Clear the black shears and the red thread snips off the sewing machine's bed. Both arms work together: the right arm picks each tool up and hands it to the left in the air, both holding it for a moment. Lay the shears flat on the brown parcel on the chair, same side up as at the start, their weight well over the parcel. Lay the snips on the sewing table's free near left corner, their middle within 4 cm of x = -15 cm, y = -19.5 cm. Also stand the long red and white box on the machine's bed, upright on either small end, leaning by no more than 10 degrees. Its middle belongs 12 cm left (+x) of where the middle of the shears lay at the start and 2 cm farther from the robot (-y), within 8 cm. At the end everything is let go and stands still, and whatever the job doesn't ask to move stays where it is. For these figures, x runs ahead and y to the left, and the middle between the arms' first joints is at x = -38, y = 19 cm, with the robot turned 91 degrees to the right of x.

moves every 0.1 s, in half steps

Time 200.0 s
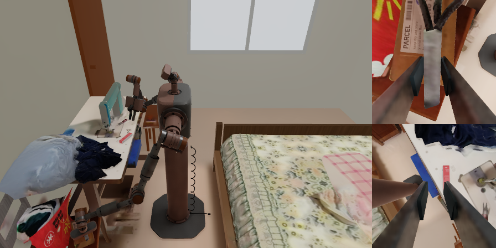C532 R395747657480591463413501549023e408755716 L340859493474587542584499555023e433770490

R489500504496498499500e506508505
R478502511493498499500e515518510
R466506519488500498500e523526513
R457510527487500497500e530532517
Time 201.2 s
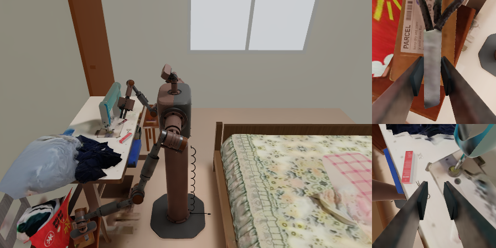C532 R368766693475580446412504547023e431774729 L339859493474587542584499555023e433770490

R479578623500510503500e557528529
R490574616502508501500e551522526
R500566601503506503500e543518523
R504556586504506501500e539514519
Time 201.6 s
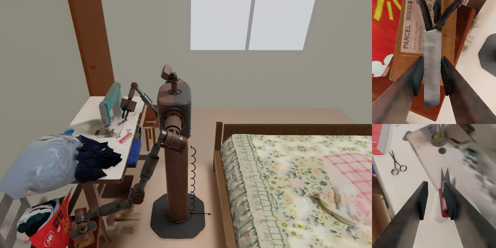C532 R366780715471581449413501550023e441778734 L339859493474587542584499555023e433770490

R506542565e527510514
R505526538e516506508
R502510517e507502504
R500502503
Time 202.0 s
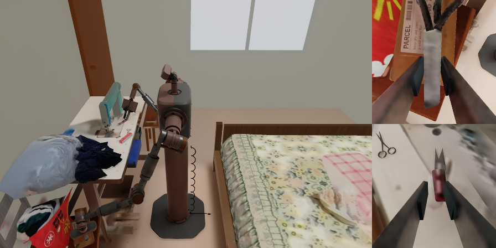C532 R366785722471581450414501551023e444779736 L339859493474587542584499555023e433770490

hold
hold
hold
R499502502502500501526 L498500499
R497504503502500501526 L498502499
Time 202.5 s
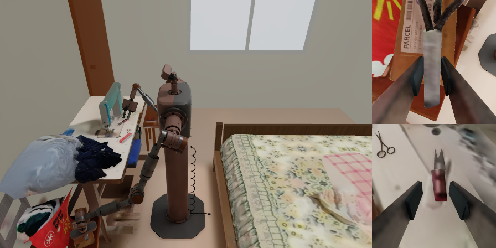C532 R366785722470581450414500551045e444779736 L339859493474587542584499555023e433769490

R497504503500500500509
R497504503 L498502499
R497502503 L498502499
R497502503 L497502500
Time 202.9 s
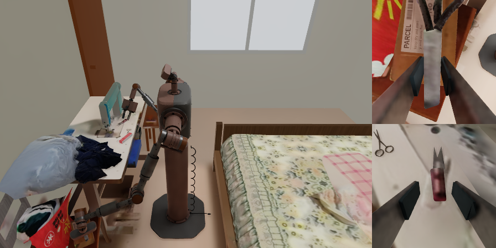C532 R366786722470581450414500551049e444779736 L339859493474587542584499555023e432769490

R497504503 L497502500
R497504503 L497502497
R497504503 L498504499
R496504502 L498504499
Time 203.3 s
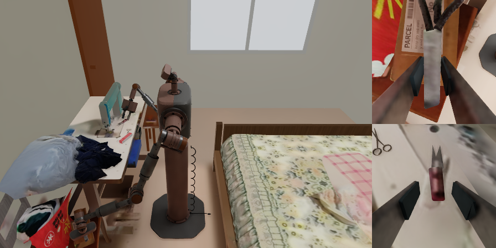C532 R365786723470581450414500551049e444779736 L339860493473587542584499555023e431769490

R497504503
R499504502 L497502497
R499504502 L497502497
R499504502 L497502500
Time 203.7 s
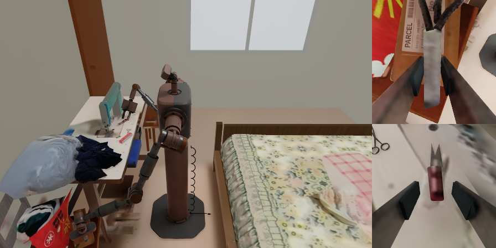C532 R365787723470581450414500551049e444779736 L338860493473587542583499555023e431768490

R499506502 L497502500
R499506502 L498502499
R500506500 L498504499
R500504500 L498504499
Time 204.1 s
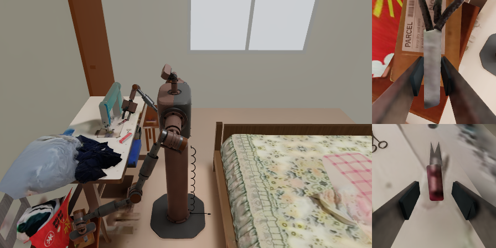C532 R365788723470581450414500551049e445779736 L338860492473587542584499555023e430768490

R500504500 L497502497
R500506500 L497502497
R500506500
L500504500
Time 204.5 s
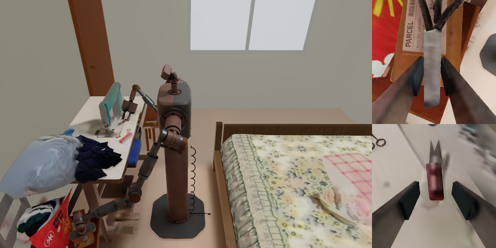C532 R365789724470581450414500552049e445780736 L338861492473587542584499555023e429767490

L500506500
L500506500
L500506500
L500506500
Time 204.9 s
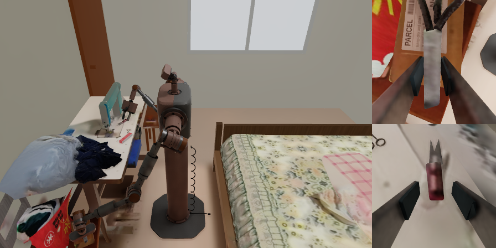C532 R365789724470581450414500552049e445780736 L338861492473587542584499555023e429767490

L497504500
L500500500
L500500500
hold
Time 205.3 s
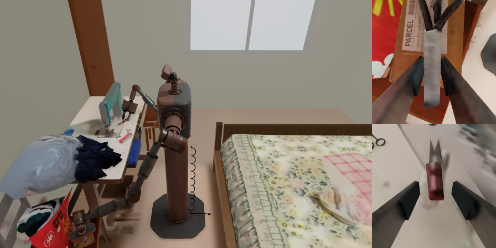C532 R365789724470581450414500552049e445780736 L337861492473587542584500555023e428766490

hold
hold
R500500500500500500460 L500500500500500500528
R500500500500500500460 L500500500500500500528
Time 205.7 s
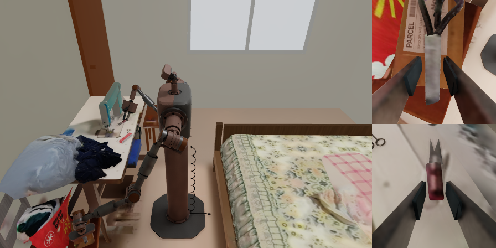C532 R365789724470581450414500552026e445780736 L337861492473587542584500555041e428766490

R500500500500500500470 L500502500500500500518
R500500500500500500478
R500500500500500500478
R500500500500500500478
R500474500 L503466500
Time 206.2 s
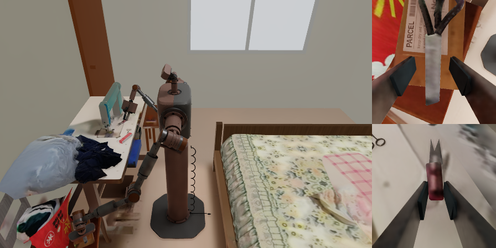C532 R365789724471581450414501552023e445780736 L337860493473587542583499555051e429767489

R500448500 L508434499
R526440485 L521426497
R550442471 L525422492
R558442465 L532428490
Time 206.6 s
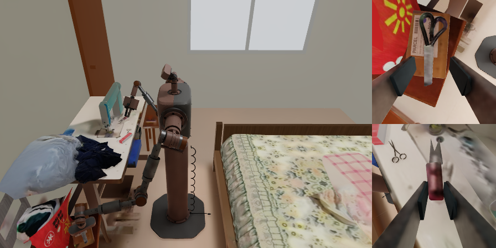C532 R371777720471582451415501552023e441778735 L341845492473587542584499555051e438772487

R560442461 L535426490
R560442464 L535426490
R559442466 L533428491
R533466478 L518458494
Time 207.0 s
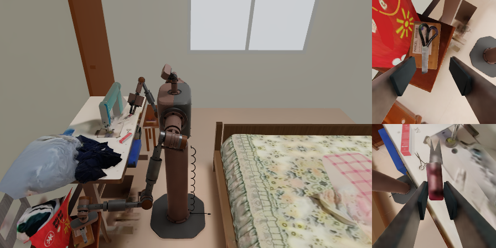C532 R384766713471582450414501552023e439777731 L348831491473587542584500555051e446774484

R508490494 L504488498
hold
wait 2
L499490507503502500500e498498499
L500456528506506502500e495496496
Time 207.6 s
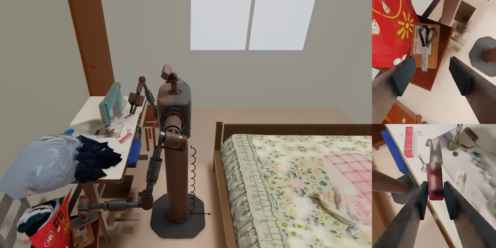C532 R384765713470582450414500551023e438777731 L348828492473586543584499554051e446773483

L504412558510512503500e494494495
L515378582512520505500e491492492
L535356596512528505500e488490490
L560348601509534505500e488488490
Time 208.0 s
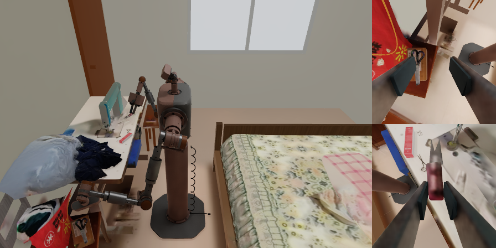C532 R384765713470582450414500551023e438777731 L354803509480582554592496540051e445772482

L580356595505538504500e488488490
L597374580499540504500e488488490
L605394561493540505500e490488490
L599420543492534504500e492490491
